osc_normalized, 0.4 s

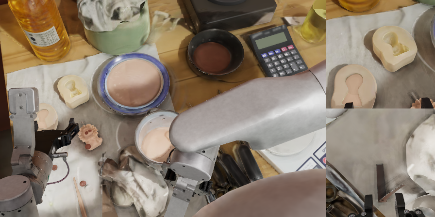R 262 -34 74, 0 1 -100, 55 84 1, 23. L 455 204 96, 78 -14 -61, -17 -98 1, 71. Camera 102 55 810, 42 -11 -90, -25 -97 0

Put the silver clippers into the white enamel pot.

[-0.035, 0.019, -0.282, -0.015, -0.005, 0.018, 0.38, 0.000, 0.000, 0.000, 0.000, 0.000, 0.000, -1.00]
